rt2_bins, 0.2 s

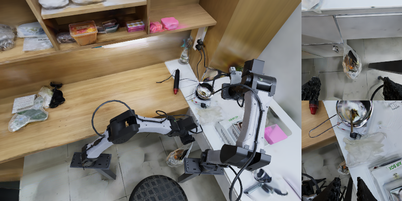R 271 -355 322, 46 1 -89, -2 -100 -3, 20. L 167 -240 42, 17 -54 -82, -96 -29 0, 70. Camera -176 -2 917, 55 0 -84, 4 -100 3

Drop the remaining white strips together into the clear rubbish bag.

0 128 128 128 128 128 128 201 125 138 143 129 128 128 64
